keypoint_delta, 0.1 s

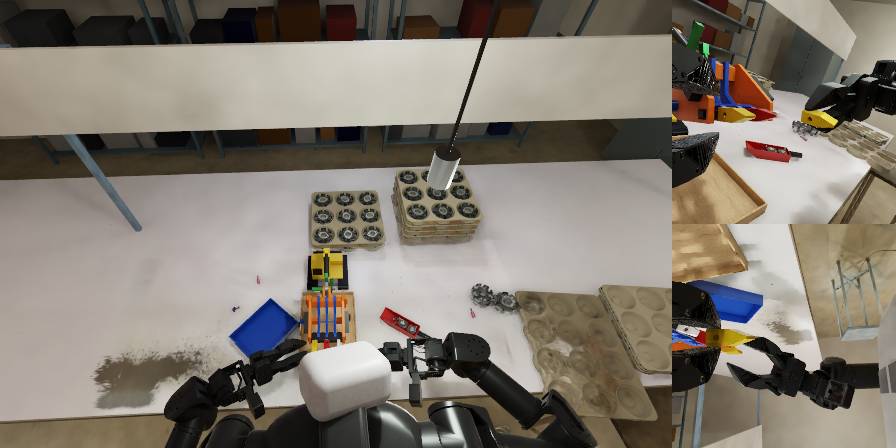R 34 1009 318, -95 31 7, -30 -95 10, 17. L -101 1027 353, 86 20 47, 0 92 -40, 37. Camera 1258, 0 77 64, 100 0 0

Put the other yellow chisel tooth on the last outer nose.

R490522501484446521503478525 L500500500500500499501500499
